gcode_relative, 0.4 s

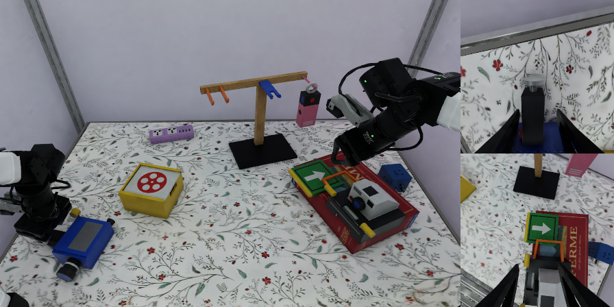R 336 -245 209, 42 26 -87, 51 -86 -1, 55. L 250 454 39, 8 24 -97, 98 -19 3, 55. Camera -166 0 647, 76 2 -65, 1 -100 -1

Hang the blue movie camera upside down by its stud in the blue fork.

T1 G91 G1 X0.0 Y0.0 Z0.0 A0.0 B0.0 C0.0 S56.1
T2 G91 G1 X0.2 Y0.2 Z-0.1 A0.0 B0.0 C0.0 S56.4
